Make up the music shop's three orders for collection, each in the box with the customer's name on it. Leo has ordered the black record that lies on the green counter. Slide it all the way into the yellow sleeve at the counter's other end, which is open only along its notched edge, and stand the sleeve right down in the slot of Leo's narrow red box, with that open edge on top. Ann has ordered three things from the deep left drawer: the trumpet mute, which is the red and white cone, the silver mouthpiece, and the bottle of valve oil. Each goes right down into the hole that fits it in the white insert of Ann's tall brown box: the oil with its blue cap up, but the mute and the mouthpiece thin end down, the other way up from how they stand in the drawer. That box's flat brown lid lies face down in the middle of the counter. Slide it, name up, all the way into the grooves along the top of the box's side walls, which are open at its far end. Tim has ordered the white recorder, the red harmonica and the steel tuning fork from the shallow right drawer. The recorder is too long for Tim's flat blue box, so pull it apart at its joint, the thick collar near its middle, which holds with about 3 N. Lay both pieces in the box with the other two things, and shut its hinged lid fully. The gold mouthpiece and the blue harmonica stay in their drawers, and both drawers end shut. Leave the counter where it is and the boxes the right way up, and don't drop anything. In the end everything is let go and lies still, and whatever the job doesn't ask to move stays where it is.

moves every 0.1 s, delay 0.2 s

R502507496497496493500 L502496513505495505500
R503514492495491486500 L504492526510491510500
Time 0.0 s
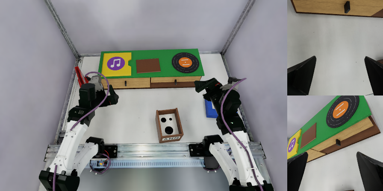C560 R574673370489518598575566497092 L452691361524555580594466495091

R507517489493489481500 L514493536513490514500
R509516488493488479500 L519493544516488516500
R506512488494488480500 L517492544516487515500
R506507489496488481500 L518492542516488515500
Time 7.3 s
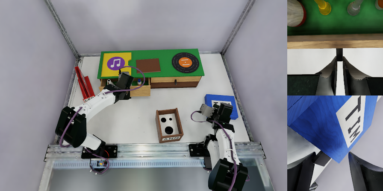C560 R619728351534571562532429563061 L469716373498579561600501502010

L497492479503497500491
L497492481503497500491
L498492482504498500491
L499491484504499500491
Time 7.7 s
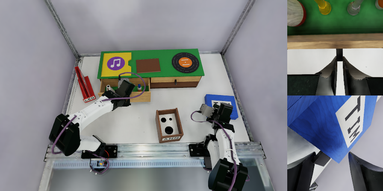C560 R619728352534571562532429563061 L469716364498580560600501502010

L500491491504499499491
L501490499504500499491
L500491506504499500491
L499491510503498500491
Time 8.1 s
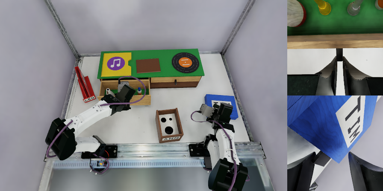C560 R619728352534571562532429563061 L469716360499579561600501501010

L493495503500499503517
L487498496497499506517
L491484500499499505516
L495469507502500503500
L501453515506500500500
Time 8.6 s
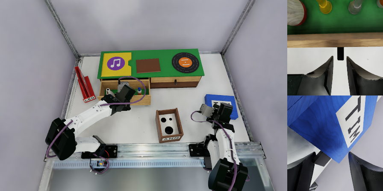C560 R619728351534571562532429563061 L468716358497581559600503501026

L502454517508499499500
L500458517508499500530
L496465516507499501530
L494466519508498501521
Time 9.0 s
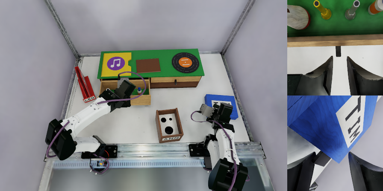C560 R619728352534571562532429563061 L470706362500578562600500501034

L494468519508498501500
L493472518507498502500
L493475516507498503500
L494477515506498503500
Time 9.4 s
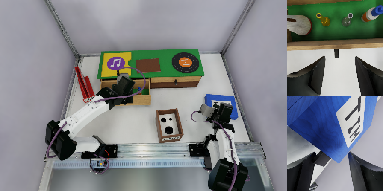C560 R619728352534571562532429563061 L471699365501576565600498500055

L494480514506497503500
L494481514505497502500
L493482514505497502500
L493481514505497502500
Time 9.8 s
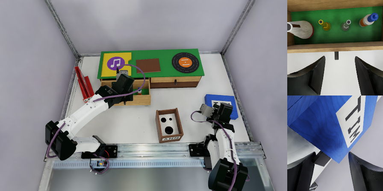C560 R619728352534571562532429563061 L471696366502574568600498500055

L494484513505497503500
L495486512504497503500
L494488510504497503500
L494489510503498503500
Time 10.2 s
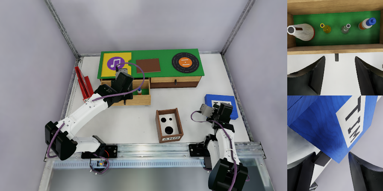C560 R619728352534571562532429563061 L471694368502573569600498500055

L494489509504498502500
L494489509504498502500
L495490508503498502500
L497493506502498502500
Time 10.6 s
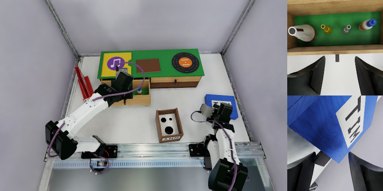C560 R619728352534571562532429563061 L470693368501572569600499500055

L498497503
hold
L499502499
hold
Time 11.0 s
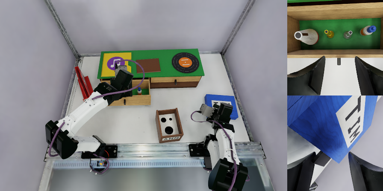C560 R619728352534571562532429563061 L469691370498570571600500502055

hold
hold
R499488496497501501500
R498476493495501502500
R499461498496501502500
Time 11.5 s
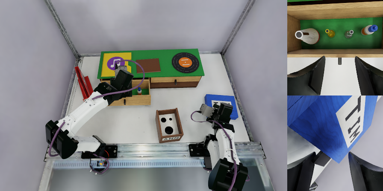C560 R619728352534571562532429563061 L469691370498571571600501502055

R500455502498501501500
R501456508
R501458512499502501500
R501463517497502501500
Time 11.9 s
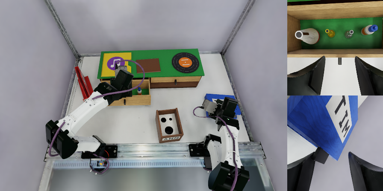C560 R620712354534570563532429562061 L469691370498571571600501502055

R502464520498502501500
R503465524
R504466528
R504469532
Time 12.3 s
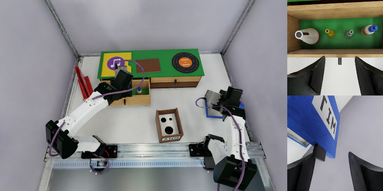C560 R620700362532572561532431564061 L469691370498571571600501502055

R505471535501503500500
R505476537501503499500
R505479538502503499500
R504486527501503499500
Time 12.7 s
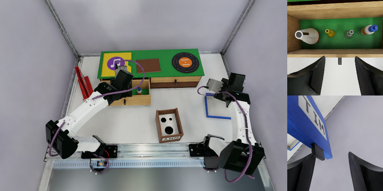C560 R621691374532572561532431565061 L469691370498571571600501502055

R504488529502503500500
R504489532503503500500
R504490529503502500500
R504494534503502499500
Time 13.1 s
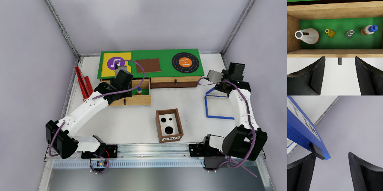C560 R622688384532573561532431565061 L469691370498571571600501502055

R504497537503502499500
R503497531503502499500
R503502535503502500500
R503505534502502500500
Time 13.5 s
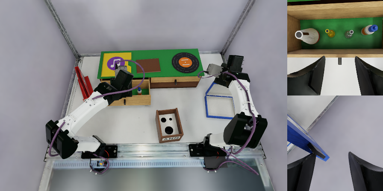C560 R624687395533573560532431565061 L469691370498571571600501502055

R502506524501504501500
R502506511500506502500
R489499489502507504500
R477492476504507506500
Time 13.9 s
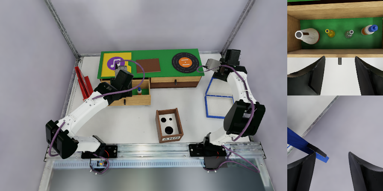C560 R625690403533573560533432566061 L469691370498571571600501502055

R468490468505506507500
R459493467507508512500
R456502470508510517500
R468510478504509515500
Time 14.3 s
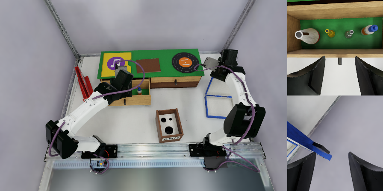C560 R617685400531570565538429559061 L469691370498571571600501502055

R468518481503510517531
R467518483504512519531
R459516484507512522523
R455512485509513524500
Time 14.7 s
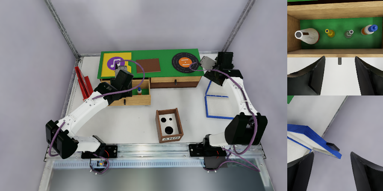C560 R607685397525569568552431551090 L469691370498571571600501502055

R456510486511514525500
R457509488512514525500
R457509490512515525500
R458508491512515525500
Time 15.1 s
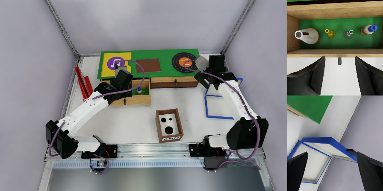C560 R593687394515568572569441542091 L469691370498571571600501502055

R459507492513516525500
R460506492513516525500
R461506492514516526500
R461504494514516526500
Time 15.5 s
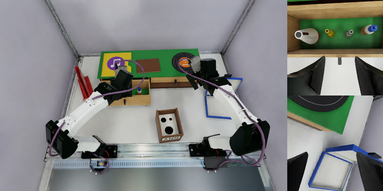C560 R579689392507563577584455530091 L469691370498571571600501502055

R462504494514516526500
R462503495515516526500
R464504494513514524500
R470504494511513521500
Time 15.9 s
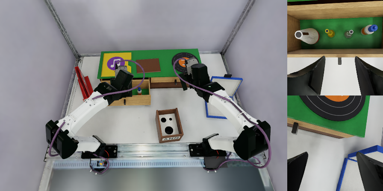C560 R565690390501555583595473517091 L469691370498571571600501502055

R476503494509511518500
R482504495508510514500
R487507494506508511500
R491508494504507508500
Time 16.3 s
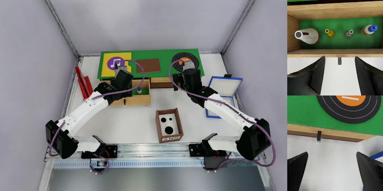C560 R555691389497548588599489510091 L469691370498571571600501502055

R494509494503506506500
R495509494502505505500
R495511494501504504500
R496512494500504503500
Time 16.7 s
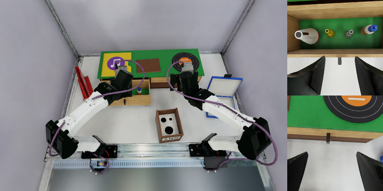C560 R551691388496544590600495507091 L469691370498571571600501502055

R495513494500504503500
R498514494500503502500
R501514494499503501500
R504513495499503500500
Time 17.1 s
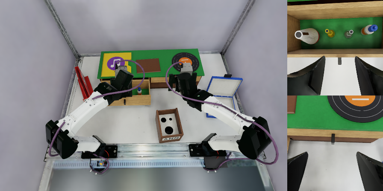C560 R548691387495543590600499506091 L469691370498571571600501502055

R504511495499503500500
R504511495499503499500
R504512495499503499500
R504510496
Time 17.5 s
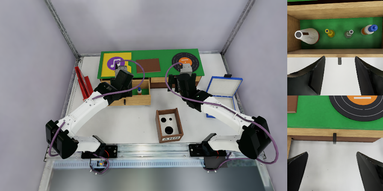C560 R548691387495543590600500505091 L469691370498571571600501502055

R503506497
hold
hold
hold
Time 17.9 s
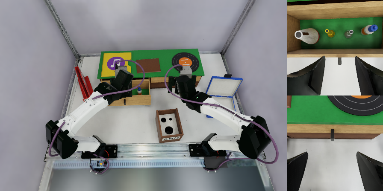C560 R549694386498544590600499503091 L469691370498571571600501502055

hold
R499510501491498500460
R498521502483497500460
R498529507475497500460
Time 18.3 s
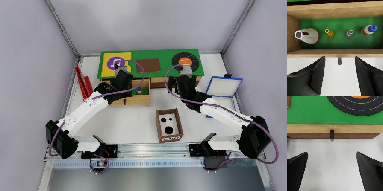C560 R549694386498544590600499503081 L469691370498571571600501502055

R498531512471498500481
R499527516472499501486
R499523515473498502495
R499520520478499502500
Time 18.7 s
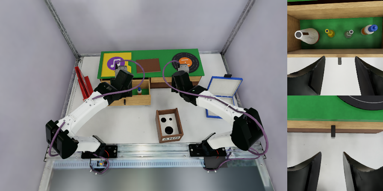C560 R548703391499562578600498504036 L469691370498571571600501502055

R499518524482499503500
R500519520487500502500
R502520513490500501500
R502513505493499501500
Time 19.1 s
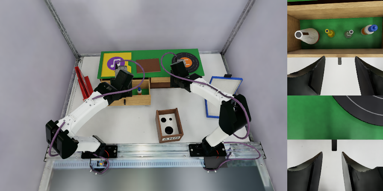C560 R548710399499574567600499503036 L469691370498571571600501502055

R502504502495499502500
R502498503497500502465
R503496504498501502465
R504496490498501501478
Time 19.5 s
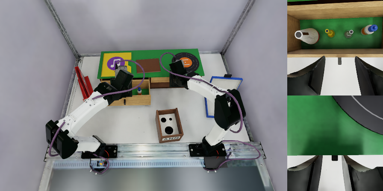C560 R548714399499577563600498503023 L469691370498571571600501502055

R501496477499500502491
R500497463498500502491
R502497451498501501491
R503498448
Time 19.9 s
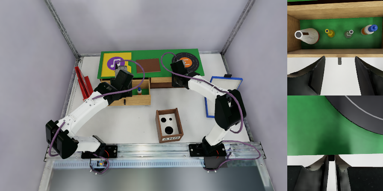C560 R549714396500578563600499502010 L469691370498571571600501502055

R504498449
R503497449
R502497450498500499491
R502497457
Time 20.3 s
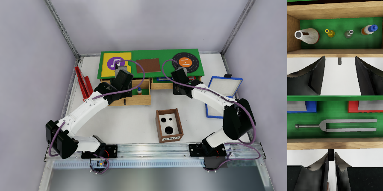C560 R549714382499578563600500502010 L469691370498571571600501502055

R503497464
R503497469
R503497472
R502496473
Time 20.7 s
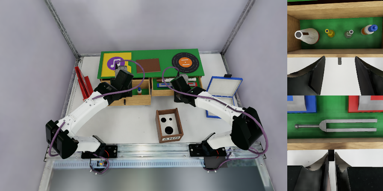C560 R550714372499578562600500502010 L469691370498571571600501502055

R500496474500499500491
R499495481500498500491
R498495488501497500491
R499495497
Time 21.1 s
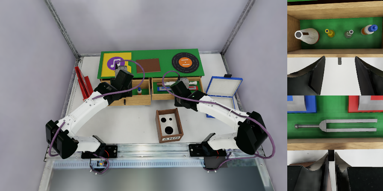C560 R550714365499578562600499502010 L469691370498571571600501502055

R500495502500499500491
R506499495497498497517
R512503488493498494517
R507479495497498496516
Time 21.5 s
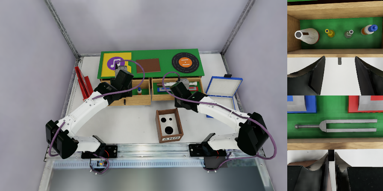C560 R550714365500578562600499502010 L469691370498571571600501502055

R501455504501498498500
R496432521508498501530
R497424531513499502529
R504448522509499499521
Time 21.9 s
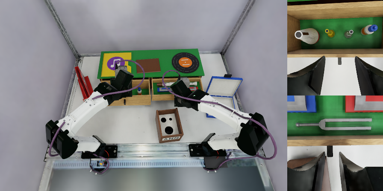C560 R548705367498577563600501502034 L469691370498571571600501502055

R510472513504500496500
R512492504500500494500
R511499500498500494500
R509498500499500495500
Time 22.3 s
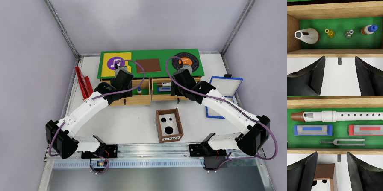C560 R547691373494571571600505503055 L469691370498571571600501502055

R509498501499500495500
R508498501499500495500
R508498501499500495500
R507498502500501496500
